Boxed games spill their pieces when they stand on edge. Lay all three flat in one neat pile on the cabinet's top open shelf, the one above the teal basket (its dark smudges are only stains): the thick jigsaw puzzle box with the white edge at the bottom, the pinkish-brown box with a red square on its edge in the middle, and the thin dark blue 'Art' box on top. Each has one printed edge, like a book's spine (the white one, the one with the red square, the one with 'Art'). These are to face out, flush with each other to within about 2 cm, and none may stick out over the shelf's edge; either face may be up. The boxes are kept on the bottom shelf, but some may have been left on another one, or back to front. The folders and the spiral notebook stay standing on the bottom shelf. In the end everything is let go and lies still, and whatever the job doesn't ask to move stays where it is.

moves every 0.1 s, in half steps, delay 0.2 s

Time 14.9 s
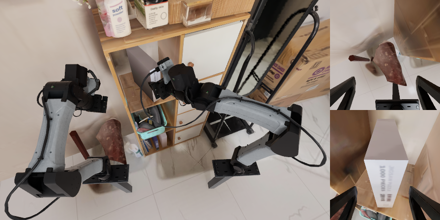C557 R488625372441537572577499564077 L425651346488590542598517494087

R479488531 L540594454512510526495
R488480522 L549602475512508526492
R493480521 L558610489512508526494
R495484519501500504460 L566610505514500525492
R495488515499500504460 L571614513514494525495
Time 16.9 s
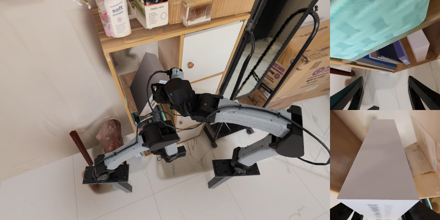C557 R491627362447534578579552532050 L483757351459564565589542515066

R524436500506508523490 L551628547547480459500
R524434500506508523490 L544618542541484462500
R524436500507508521490 L538610539536486463500
R524436500507508521490 L522562526526490478500
R524434500507508521490 L512520516518494489500
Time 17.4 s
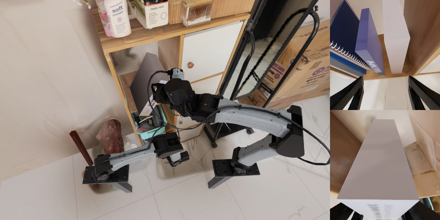C557 R491627362447534578579553531050 L495788358467557575594512533066

R524434500507508521490 L508492513513496494500
R524434500507508521490 L510488514511498496500
R524434500507508521490 L506490511511498498500
R524434500507506521490 L507490509508498499500
R524434500507506521490 L505492509508498499500
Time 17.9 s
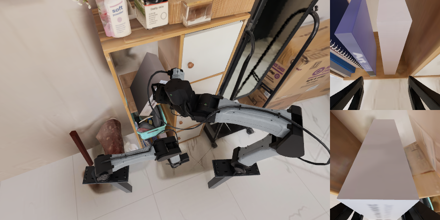C557 R491627362447533578579553530050 L496794360468554578593503536066

R522440502505506521490 L505492509508500499500
R518446501505506519490 L503492509508500499500
R516450503505506517490 L501494508508500501500
R516450503505506517490 L499494506508500501500
R516450503505506517490 L499494506506500503500
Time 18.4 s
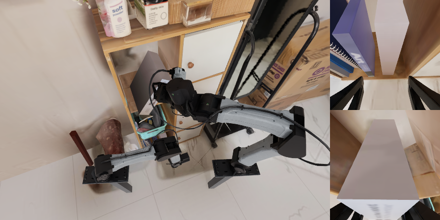C557 R492625362447532579578555530050 L497794360469554578593502536066

R516450501505504517490 L499494506506500503500
R516450501505504517490 L499494506506500503500
R514450500505504517490 L499494506506500501500
R514450500505504517490 L499494506506500501500
R514450500505504517490 L499494506506500503500
R516450501505504517490 L499496506
R516450501505504517490 L499496504
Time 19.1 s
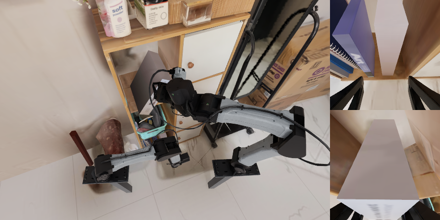C557 R492625362448532579578555530050 L497794360469554579593501536066

R514454500504504515490 L499496506
R512462502504504513490 L499496504
R510466502502504512490 L499496504
R510466502502504512490 L499496504
R508466501502504512490 L499496504
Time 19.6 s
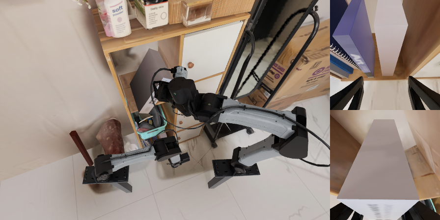C557 R493623362447530579577556530050 L497793360469553579593501536066

R510466502502504511490 L499496504
R508494499492498527490 L499496504
R507520497481492544490 L499496504
R513536496474490559490 L499498504
R518538501471490564490 L499496504
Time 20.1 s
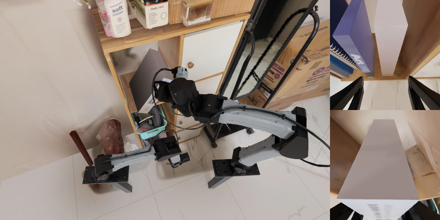C557 R493624362445528579574561529050 L497793360469553579593501536066

R522534503471492566490 L492500525502506511500
R522530503471494568490 L484504546501512518500
R514542504471494566490 L472512560499512520500
R507558507470494562490 L456522560494508523500
R505566507470494558490 L453528555493506519500
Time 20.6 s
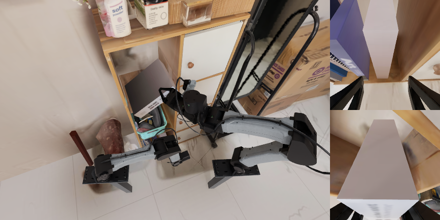C557 R497637363436517575545587519050 L499793365472552581594498534066

R503574507471494554490 L463528557492506511500
R501578506472492546490 L479520543493504507500
R501576508475492541490 L489510529495504505500
R496568512479492527490 L497506516
R492564513486492514490 L498506514
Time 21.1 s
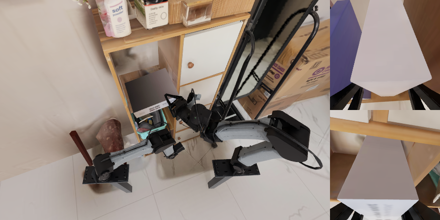C557 R500651364433502574510599506050 L492797376471553580594502533066

R492574513486494498490 L490506511497500504460
R494590513486494484490 L491506507498500502460
R497580508489494482537 L510464502513492496460
R499576506489494480537 L525422498526486492460
R520564479489500480529 L545410471532484489460
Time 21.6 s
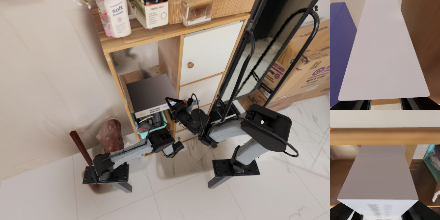C557 R500659366433499574500600500053 L493797378472553580595502532041

R538550453493506483500 L573398451539488484460
R536546439495506483492 L597400439540494478490
R522542441495504481492 L607404436539496472490
R492546462495504479477 L598422433532496475490
R471538477495504479481 L587444425526498478490
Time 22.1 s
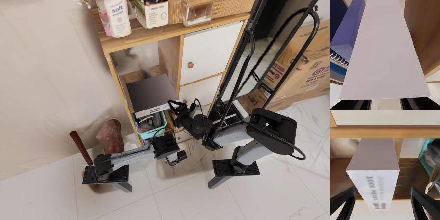C557 R503661360434501575501600499080 L494795362467552579594508534040

R460536485497504481473 L584428430520502475490
R453528488499504482481 L574416433512506474490
R454530486497504481473 L546400441509508483490
R452530484497502481481 L546380451508508487490
R455532493497500483480 L553370458512512488490
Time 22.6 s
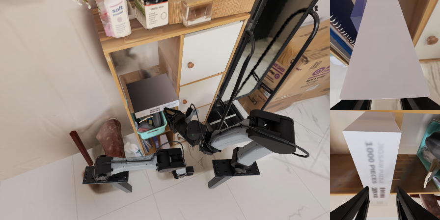C557 R498661354436504576504600499037 L501790342471554579595505532040

R457536501497498483489 L551368458512514488490
R459540516497494483495 L541370460511514492490
R457542526494486485500 L531372460511514494490
R457546544494486485500 L526374464511516494490
R456548562494488485500 L526374464509516493490
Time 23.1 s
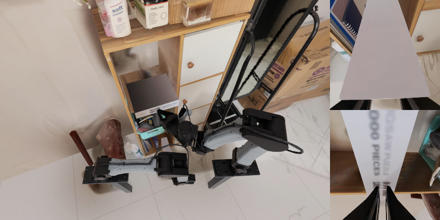C557 R490660354437505577505600499013 L502774330475557578596506526040

R458550570492492485500 L526372466509518495490
R464548571494492485500 L525372468509518495490
R473546556494494485500 L522372467509522497490
R479550541494496485500 L517372468506524499490
R507542493496500485500 L515374470506524499490
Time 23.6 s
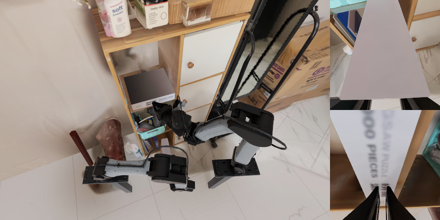C557 R484660365435505576505600498013 L501756321480560578598509517040

R534534453498504488500 L513374472506526501490
R547538422507496469508 L511376471506528501490
R544534404516486450508 L509376471504528501490
R540534405525478435517 L506376473504530501490
R538530403529470432513 L506378475504532499490
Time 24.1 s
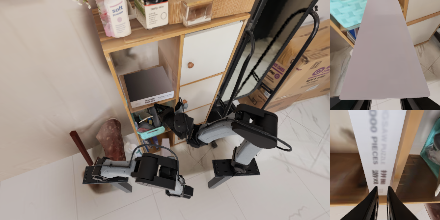C557 R488660359435507576509600499018 L499738313488563577599512505040

R536524402535466433519 L502378476504534501490
R534520402536464437513 L500380478504534501490
R534522402540462438519 L498380477504536499490
R536522404542460440513 L497382479502538498490
R533514406543460446518 L495382479503540496490
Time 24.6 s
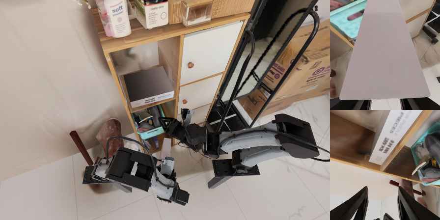C557 R496657336424517563541588525052 L496717305501568573598514486040

R531504408544458450513 L495382481505540497490
R531500410546456455511 L493384481505540495490
R531490410547456459506 L491386482503540494490
R531484410548454465500 L488386484504542490490
R530480412548452467500 L486388486504544490490
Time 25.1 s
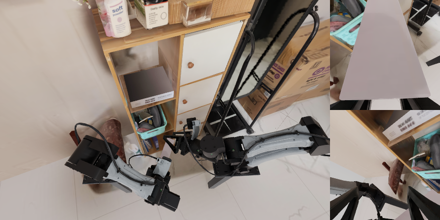C557 R503653318415524546549567555073 L493700300516572567593512465040

R534480416547452471500 L486388486502546488490
R536478417547452473500 L486386486502546486490
R537478419546450477500 L486382484501546482490
R539476421546450481500 L487376480502546478490
R541480422543448483500 L487374480500548476490
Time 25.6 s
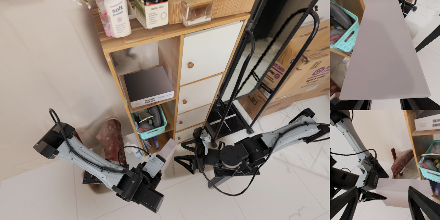C557 R512646300407527523533542584075 L488681294536576554581504441040

R543482422543448485500 L489370478496548473490
R540482429536452488500 L489370478497550471490
R536484437530456491500 L483374477497552471490
R522496461522472491500 L481376477496554473490
R509506479515486492500 L480378474497556471490
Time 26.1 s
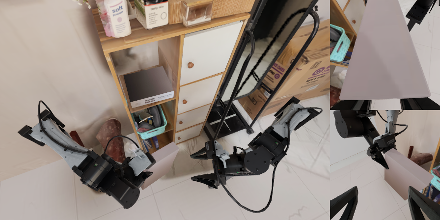C557 R522639284405530496503521598075 L482664289556575534558493419040

R502514490513494492500 L483376467499560469490
R499516492511494492500 L482378463501562470490
R499516494511496492500 L492382462499554469490
R499516494511496492500 L500386464497544467490
R499516494509496491500 L504412476496528473490
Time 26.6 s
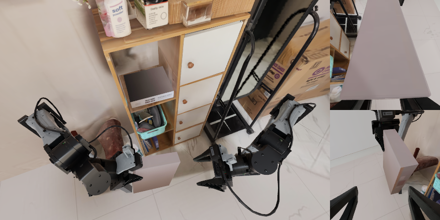C557 R524637282405530491496517598075 L478647282572569506523485404040

R499516492509496491500 L502430488496516477490
R499516492509496491500 L500446500497508481490
R499516492509494491500 L502446502495504481490
R499516492509496491500 L502446502493502481490
R499516492509496491500 L501446504491500480490
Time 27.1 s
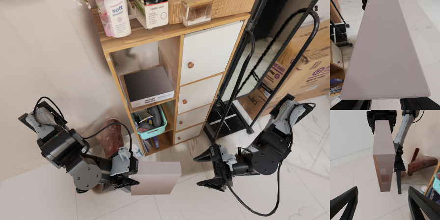C557 R524637282405530491496517599075 L478641278575566495507486401040

R499516492509496491500 L501446504491500480490
R499518494510496489500 L501446504491500480490
R499516492510496489500 L501446504491500480490
R497514491507496493500 L501446504491500480490
R497514491505496493500 L503446505491500480490
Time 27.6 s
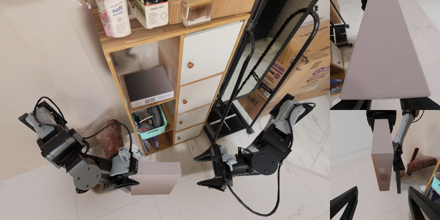C557 R524638282405530491496515599075 L477641278575566495506486401040

R497514491507496493500 L503454505493500483490
R497514491505496493500 L503470505496498489490
R497514491505496493500 L501484504
R497514491507496493500 L501484504499498494490
R497514491505496493500 L501484504499498494490
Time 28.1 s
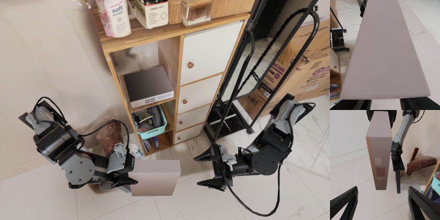C557 R524638282405531491496515599075 L477636278579561492504482402040

R497514491505496493500 L503484507499496496490
R497514491505496493500 L503484507499496496490
R497514491507496493500 L501484506499496494490
R497514491507496493500 L501484506499498494490
R497512491505496493500 L501484506499496494490
R499512492505496495500 L501486506499496496490
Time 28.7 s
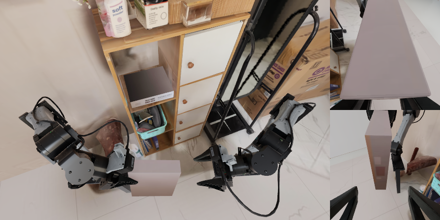C557 R524638282405531491496515599075 L477636278579560492504482402040

R499510492505496495500 L503486507499496496490
R499510494505496495500 L501484506499496496490
R499510494505496495500 L501484506497496495490
R479498482498492498494 L501484508497496495490
R458486471492488499494 L501486508499496496490
R444480471494488499493 L501486506
R442484472496488497500 L501486506
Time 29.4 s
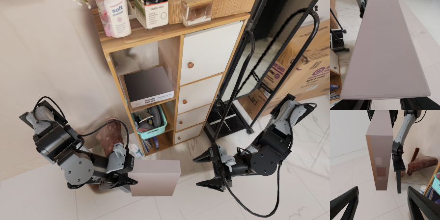C557 R523637281405530490495516599071 L477636278579560492503482402040

R441494478498488498500 L501486506499496496490
R440502482500490498500 L501486506499496496490
R437510486503492496500 L501486506499496496490
R437512488505494495500 L501486508499496496490
R453508492505494495500 L501486508497496495490
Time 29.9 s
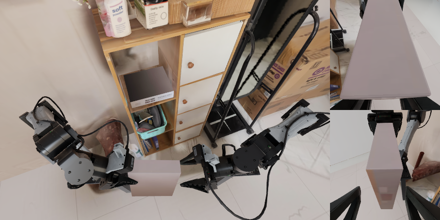C557 R510633279404527489494520598066 L477636278579560492503482402040

R470504495503496496500 L501486508499496496490
R480500497 L501486506
R482494497 L501486504
R486500498500496500460 L501486506499496496490
R490502498500496498460 L501486508499496496490
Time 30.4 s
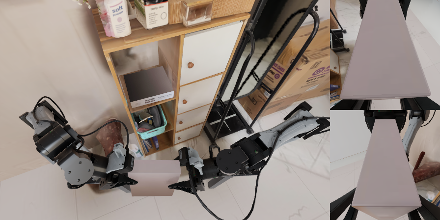C557 R502635278405530489495519598066 L477636278579560492503482402040

R492502497500496498460 L501486508499496496490
R493502495500496498461 L503488509499496496490
R495502495500496498461 L503488509499496496490
R495502495500496498461 L501488506499496496490
R498484498497498504490 L498504502502500502540
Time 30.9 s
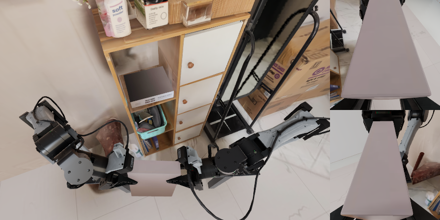C557 R501635278405530490496519598040 L477636278579560491503482402040

R502466502496500510490 L494522499503502509540
R505460505494502511490 L496522499503502509536
R506450511492504515490 L496526497504502511506
R534464518492510513490 L494528497504502511500
R561480522491512509490 L495526495504502511500
R573486524489514508490 L481536481506518523500
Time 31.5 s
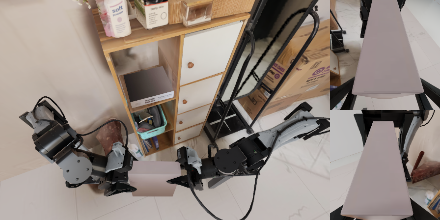C557 R502635279405531490496518598040 L477635278580559491503481402083

R569492525485516508490 L465546464509532534500
R534470552474532510490 L454540448510546540500
R506448578466548513490 L449532441507552542500
R489438595461560514490 L445522438506554539500
R487428605459564518490 L441520438504554539500
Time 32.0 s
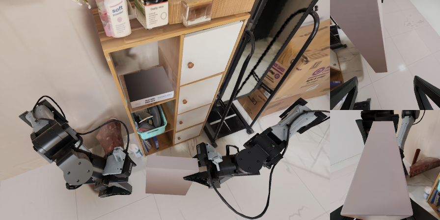C557 R514635282405529495502523597040 L473637275571568485493485401083

R489420606456564523490 L439518440504554539500
R493422604455564525490 L439516441504552539500
R496426601457562526490 L447514451502544535500
R497430597457562528490 L456514460503534531500
R499432595459560530490 L468516475502524523500
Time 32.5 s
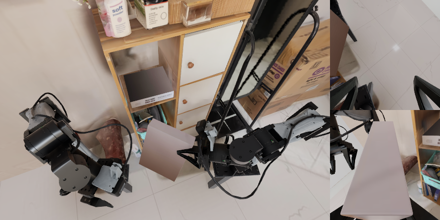C557 R511629300407528526536542584040 L464636266550580468467484407083

R501436593460560532490 L474518484503516519500
R503440594462560532490 L479520491504510515500
R503442594464558535490 L483520493504508515500
R503442592466558537490 L485520494504506515500
R504442590467556539490 L485520495504506515500
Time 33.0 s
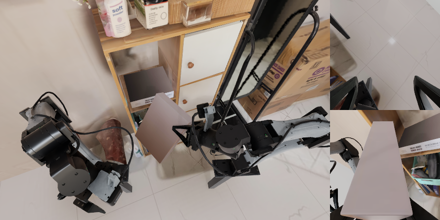C557 R509623317419528552557561556040 L461636263543583464459483410083

R503446580474550536490 L486520496504504513500
R505450572481544531490 L486520496504504513500
R506456550488530524490 L486520496504504513500
R509460530493520521490 L486520496504504513500
R511462518497512518490 L486520496504504515500
